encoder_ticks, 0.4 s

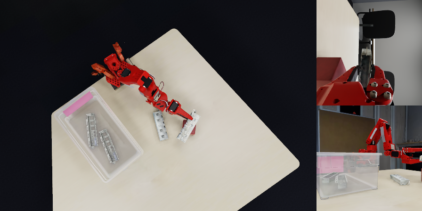R joints -23 37 44 -75 1, 278 118 105, 91 40 -10, 11 1 99, 19. Camera 378 -87 1436, -15 10 -98, 56 83 0
1786,2474,2553,1189,2058,19

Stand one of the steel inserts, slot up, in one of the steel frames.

1916,1922,2696,1699,1961,2
